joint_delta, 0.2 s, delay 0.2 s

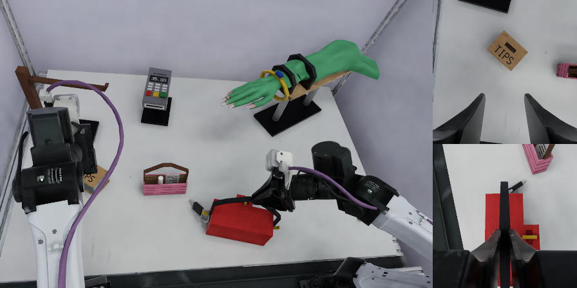R joints 38 61 52 -28 -32 -21, 191 -56 201, 21 83 -51, 97 -25 -1, 12. L joints 11 58 65 -48 3 1, 272 353 242, 75 10 -65, 14 -99 1, 46. Camera -118 200 859, 56 -21 -80, -11 -98 18

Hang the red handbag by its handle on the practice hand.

R464560639417492495488 L500500500500500500499
